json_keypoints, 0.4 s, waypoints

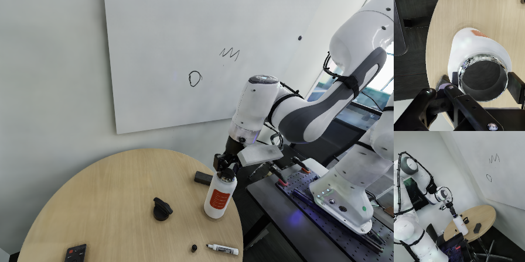R 422 -227 238, -3 4 -100, 99 -14 -4, 63. Camera 793 7 655, -52 -66 -55, -84 49 21
{"arm": {"points": [426.1, -231.7, 357.7, 381.3, -221.6, 239.5, 463.0, -233.3, 236.3]}}

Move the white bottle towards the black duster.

{"arm": {"points": [424.7, -232.5, 344.9, 403.0, -229.6, 225.0, 445.0, -236.3, 224.8]}}
